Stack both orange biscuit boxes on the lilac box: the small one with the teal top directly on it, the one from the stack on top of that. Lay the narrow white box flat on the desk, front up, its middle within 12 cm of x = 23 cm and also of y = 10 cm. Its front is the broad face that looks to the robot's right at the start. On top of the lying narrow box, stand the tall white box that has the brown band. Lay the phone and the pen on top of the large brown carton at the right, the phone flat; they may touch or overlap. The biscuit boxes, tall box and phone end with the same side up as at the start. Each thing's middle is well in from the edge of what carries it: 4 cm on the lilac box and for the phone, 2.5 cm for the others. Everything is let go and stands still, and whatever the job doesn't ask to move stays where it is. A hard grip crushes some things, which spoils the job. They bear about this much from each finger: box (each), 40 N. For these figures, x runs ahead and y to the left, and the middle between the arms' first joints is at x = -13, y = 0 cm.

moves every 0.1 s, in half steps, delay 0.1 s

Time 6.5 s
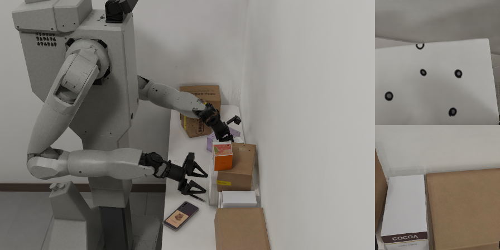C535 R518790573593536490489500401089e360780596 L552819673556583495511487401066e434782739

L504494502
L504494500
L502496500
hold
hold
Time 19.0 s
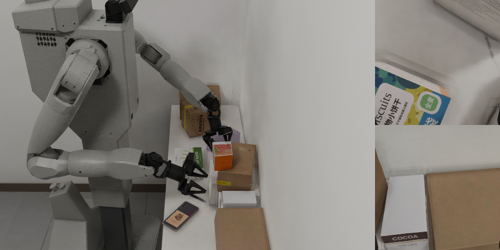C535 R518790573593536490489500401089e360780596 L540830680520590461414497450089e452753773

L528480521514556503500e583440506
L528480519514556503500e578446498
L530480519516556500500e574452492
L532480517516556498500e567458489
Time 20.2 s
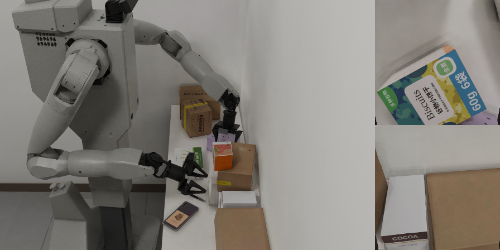C535 R518790573593536490489500401089e360780596 L546827685489597479407498537089e479737769

L518490500508540495500
L516492500508540495500
L516494500506540495500
L516492500505540493500
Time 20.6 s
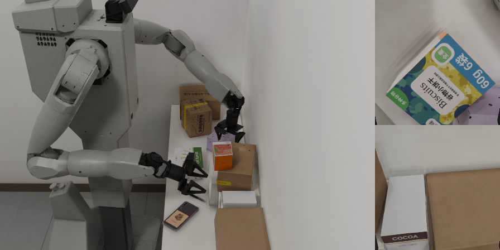C535 R518790573593536490489500401089e360780596 L548826686487598487421498561089e484735766

L516494502505540493500
L516494502505540493500e511500487
L518496502505540493500e511502487
L516498500504540496500
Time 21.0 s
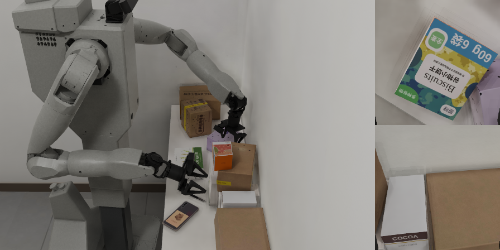C535 R518790573593536490489500401089e360780596 L551825687489599494441498581089e487733764

L510504501504540496500
L516502502503540494500
L520502502501540494500
L520502500501538494500
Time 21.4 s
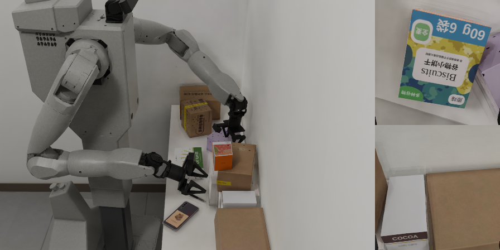C535 R518790573593536490489500401089e360780596 L553826688491600500467497594089e489733762

L518508500503538494500
L512516501503540494500
L506520499502526496500
L502518500500510498500
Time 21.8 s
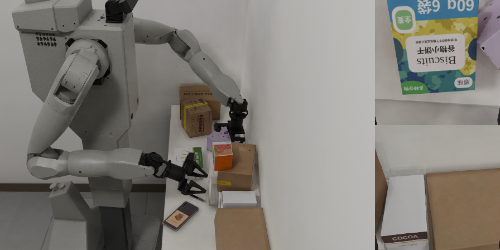C535 R518790573593536490489500401089e360780596 L556828688496600503492497600089e490732761

L500516500
L502516500
L498518498500504500500
L498520498
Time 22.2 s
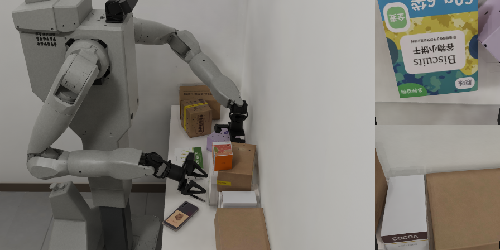C535 R518790573593536490489500401089e360780596 L557831688497600503494497600089e491733760

L496514498e495514494
L496508500
L494506501
L498504500
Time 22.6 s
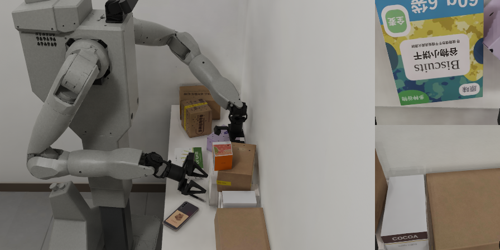C535 R518790573593536490489500401089e360780596 L556833688497600502495497600089e490735759

hold
hold
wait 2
L500516500502502500500
L502532502504504498500
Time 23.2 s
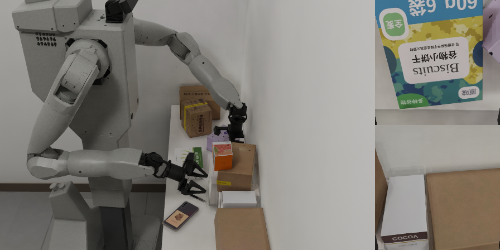C535 R518790573593536490489500401089e360780596 L556833688497600503496497600089e490735759

L500540500
L492542499
L492538501
L496534502
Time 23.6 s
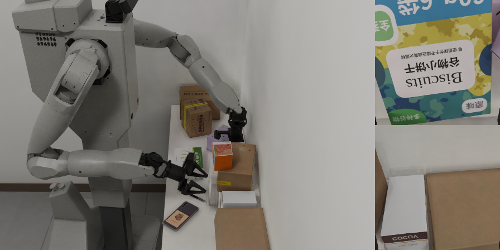C535 R518790573593536490489500401089e360780596 L557840689499600505497495600089e490737756

L498530500
L498528500
L496518498500502500495
L496508500500500500495
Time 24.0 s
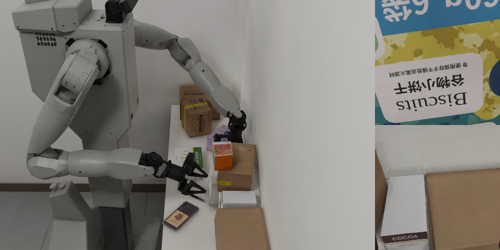C535 R518790573593536490489500401089e360780596 L557845689499600505498495600088e490739754

L498502500500500500490
L500500500500500500490
L500500500500500500490
L500500498500500500490
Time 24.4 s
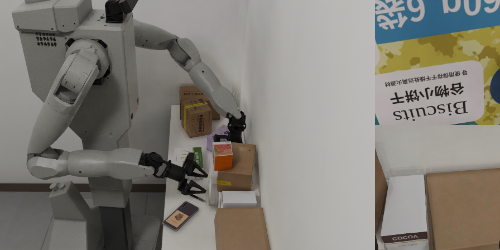C535 R518790573593536490489500401089e360780596 L557846689499600505498495600075e490740754

L500500500500500500490
L500500498500500500490
L500500500500500500495
L500500500500500500495
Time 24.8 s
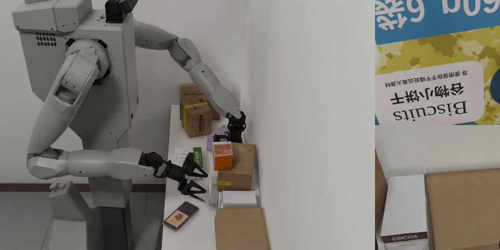C535 R518790573593536490489500401089e360780596 L557846689499600505498495600071e490740754

L500484500500500500495
L500468500500500500505
L498454500
L509446505
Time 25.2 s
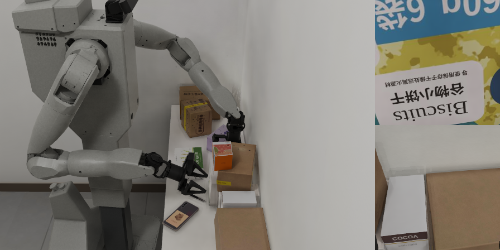C535 R518790573593536490489500401089e360780596 L555844688498600505499495600071e490739755

L513462507
L509484505
L500498504
hold
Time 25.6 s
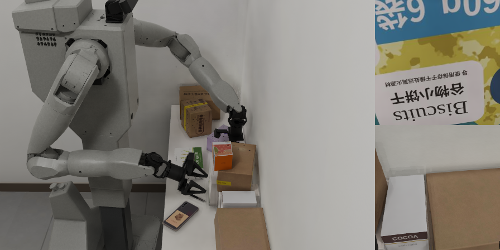C535 R518790573593536490489500401089e360780596 L557837688499600505498495600071e490736757

hold
hold
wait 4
L495476494500492500500
L491452489500486500500
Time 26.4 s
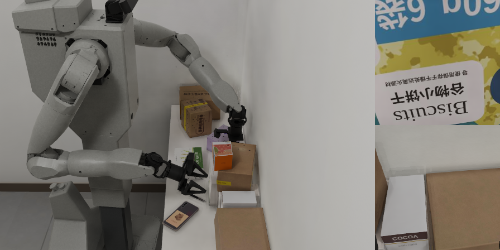C535 R518790573593536490489500401089e360780596 L556837689499600505497495600071e490736758

L486436479498476500500
L486430477498468498500
L486438485498464498500
L486452499500464500500
